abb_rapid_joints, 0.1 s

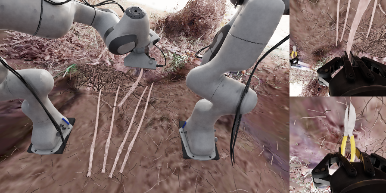R joints -39 14 12 -150 -38 170 47, 420 -553 36, 11 -10 -99, 62 79 -1, 49. L joints 13 -25 -80 -134 -11 139 -53, 246 -90 252, 33 -4 -94, 13 99 1, 11. Camera -406 -126 773, 65 3 -76, 3 -100 0
T_ROB_R: MoveAbsJ [-39.3,14.2,12.3,-150.1,-38.3,170.3,46.8], vmax, fine, tool0;
T_ROB_R: g_MoveTo 49.2;
T_ROB_L: MoveAbsJ [13.0,-24.6,-79.5,-133.8,-11.3,139.1,-53.4], vmax, fine, tool0;
T_ROB_L: g_MoveTo 11.0;

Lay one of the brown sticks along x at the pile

T_ROB_R: MoveAbsJ [-37.5,17.7,10.2,-147.8,-40.5,171.8,48.7], vmax, fine, tool0;
T_ROB_R: g_MoveTo 8.6;
T_ROB_L: MoveAbsJ [23.9,-20.5,-85.5,-131.8,-7.7,142.7,-49.7], vmax, fine, tool0;
T_ROB_L: g_MoveTo 0.3;
